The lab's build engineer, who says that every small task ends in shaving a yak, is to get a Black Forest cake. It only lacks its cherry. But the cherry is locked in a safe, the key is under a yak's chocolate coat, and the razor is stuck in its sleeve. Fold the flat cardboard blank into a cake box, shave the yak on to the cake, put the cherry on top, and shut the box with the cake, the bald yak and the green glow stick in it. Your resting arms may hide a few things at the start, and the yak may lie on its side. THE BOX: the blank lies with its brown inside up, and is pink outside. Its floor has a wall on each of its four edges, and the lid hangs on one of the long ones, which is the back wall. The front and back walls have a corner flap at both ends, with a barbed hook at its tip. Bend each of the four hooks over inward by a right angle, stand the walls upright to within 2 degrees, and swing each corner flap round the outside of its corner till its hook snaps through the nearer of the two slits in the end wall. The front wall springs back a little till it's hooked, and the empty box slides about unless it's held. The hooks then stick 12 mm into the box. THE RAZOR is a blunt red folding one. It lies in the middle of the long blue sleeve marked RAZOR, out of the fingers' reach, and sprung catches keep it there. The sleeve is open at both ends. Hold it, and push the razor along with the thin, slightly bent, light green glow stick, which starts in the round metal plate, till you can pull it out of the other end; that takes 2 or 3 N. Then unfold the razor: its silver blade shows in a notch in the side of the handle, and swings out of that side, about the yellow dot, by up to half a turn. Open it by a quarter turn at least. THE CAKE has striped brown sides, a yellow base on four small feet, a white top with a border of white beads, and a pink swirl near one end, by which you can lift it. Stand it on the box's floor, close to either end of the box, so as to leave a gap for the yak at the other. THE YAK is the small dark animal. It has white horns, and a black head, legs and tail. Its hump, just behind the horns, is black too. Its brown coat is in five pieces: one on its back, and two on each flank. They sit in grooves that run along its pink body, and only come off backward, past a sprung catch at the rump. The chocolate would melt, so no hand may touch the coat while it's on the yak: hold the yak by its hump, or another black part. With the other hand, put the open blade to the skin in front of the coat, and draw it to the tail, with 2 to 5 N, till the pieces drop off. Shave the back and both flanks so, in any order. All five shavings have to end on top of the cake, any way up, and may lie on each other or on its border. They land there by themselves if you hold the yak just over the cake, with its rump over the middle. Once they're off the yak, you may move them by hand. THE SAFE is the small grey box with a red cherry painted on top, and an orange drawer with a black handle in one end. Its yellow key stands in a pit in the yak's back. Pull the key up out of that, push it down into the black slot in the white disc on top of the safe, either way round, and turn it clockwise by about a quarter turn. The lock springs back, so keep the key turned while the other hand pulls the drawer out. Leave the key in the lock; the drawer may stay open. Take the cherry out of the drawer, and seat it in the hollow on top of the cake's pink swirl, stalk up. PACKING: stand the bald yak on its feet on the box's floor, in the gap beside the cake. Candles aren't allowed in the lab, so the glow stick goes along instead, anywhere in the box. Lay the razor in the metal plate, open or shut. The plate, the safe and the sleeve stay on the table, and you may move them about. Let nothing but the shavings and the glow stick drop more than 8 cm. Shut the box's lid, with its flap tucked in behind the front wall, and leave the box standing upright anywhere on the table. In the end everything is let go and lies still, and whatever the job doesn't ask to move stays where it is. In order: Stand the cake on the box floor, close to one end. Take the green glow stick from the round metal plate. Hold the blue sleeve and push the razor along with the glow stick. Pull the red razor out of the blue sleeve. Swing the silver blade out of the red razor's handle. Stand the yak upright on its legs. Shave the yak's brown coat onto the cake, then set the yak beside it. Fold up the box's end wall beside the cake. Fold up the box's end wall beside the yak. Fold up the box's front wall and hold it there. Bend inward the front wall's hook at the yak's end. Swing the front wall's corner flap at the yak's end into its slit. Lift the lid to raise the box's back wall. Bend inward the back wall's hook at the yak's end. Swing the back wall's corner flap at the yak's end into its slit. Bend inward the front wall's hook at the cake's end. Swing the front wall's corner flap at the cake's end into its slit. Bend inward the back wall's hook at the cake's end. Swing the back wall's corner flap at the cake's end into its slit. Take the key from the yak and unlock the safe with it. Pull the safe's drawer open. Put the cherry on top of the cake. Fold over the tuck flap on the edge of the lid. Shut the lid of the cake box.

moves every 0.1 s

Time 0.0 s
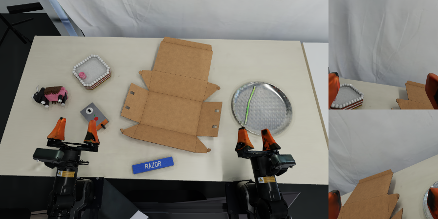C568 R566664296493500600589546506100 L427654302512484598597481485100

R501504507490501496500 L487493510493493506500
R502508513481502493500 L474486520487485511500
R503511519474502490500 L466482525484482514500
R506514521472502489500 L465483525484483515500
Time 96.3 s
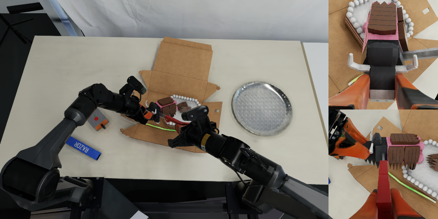C568 R505664299449570550584531543012 L480683317560580507558463427028

R498500503 L502499499
R506500506501500503490 L503499499
R512500509502500504490 L503499499
R517503512502501503490 L503499498
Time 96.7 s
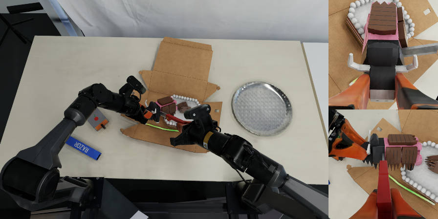C568 R507665300447568550584533544012 L480683318560580507558463427028

R519504513 L503499498
R520506514 L502499498
R520507514 L502499498
R519508513501501501490 L502499499
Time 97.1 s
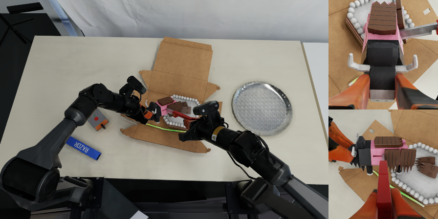C568 R513668304447568551584533544012 L480683317560580507558463427028

R520509512500501500490 L502499498
R520513510499500499490 L502499498
R520517509497499498490 L502499498
R519518508496499499490 L501498498
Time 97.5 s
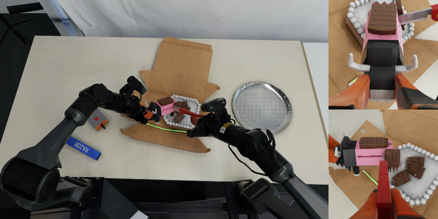C568 R520670308447568551584532544012 L480683317560580507558463428028

R519518509496499499490 L501498499
R518515510 L501499499
R517514510 L501498499
R517513510 L502498499
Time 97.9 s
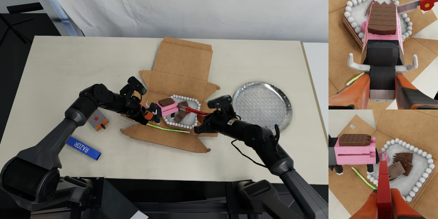C568 R526676311448570548584532543012 L480683316560580506557462427028

R516509510
R510502507501500502490 L499499503
R504499504 L498499504
R501497502 L498500504
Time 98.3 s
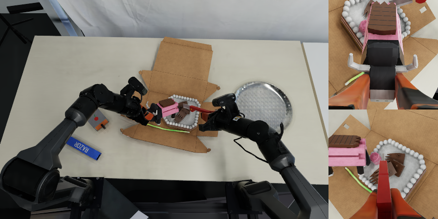C568 R529677314448570549584532544012 L481683316560579505556462427028

R500495502501500502490 L498500504
R511476493502500501490 L498500504
R522457485503500501490 L498500504
R504448476503499500490 L505501492492494494490
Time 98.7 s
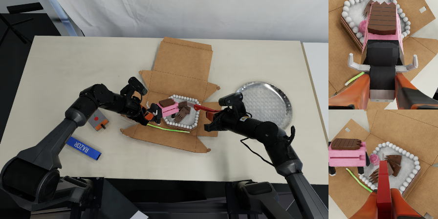C568 R533670311448569550584531545012 L481683316561579505556461427028

R482452470501497498490 L513503479482489487490
R457461474500498498490 L518503471477486483490
R443468480500499498490 L519501469476485481490
R441481490501500500490 L516500476481487485490
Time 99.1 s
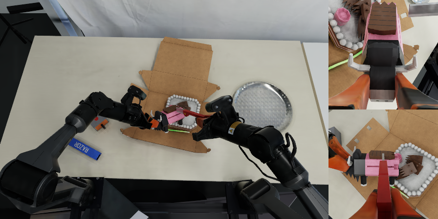C568 R519658302448571547583527549012 L486683307574568498556437446028

R444492500502500501490 L513500482485490488490
R460512507500500500490 L507501491491494493490
R472523511 L502502496496497497490
R486513509 L499503501
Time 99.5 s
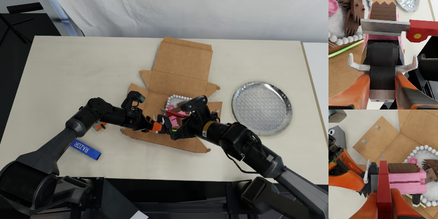C568 R506664304450573546583526549012 L489683304579561497554428456028

R494500505 L498505504500499502490
R498494502 L498505503
R499493501 L498505503
R499493501 L498505503
